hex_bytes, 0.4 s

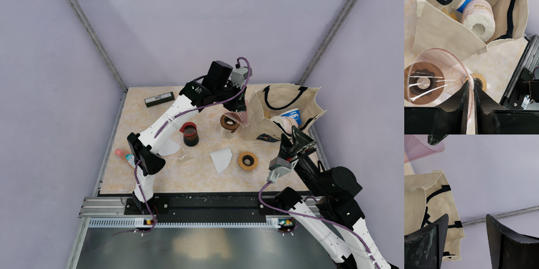R 269 505 288, -46 -10 88, 26 -96 2, 50. L 148 544 434, 82 51 28, 50 -37 -79, 6. Camera 854, -3 87 50, 100 3 0

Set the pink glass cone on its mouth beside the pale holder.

9586A68928CD9BE7A86D889987D76D6497F5508FFF
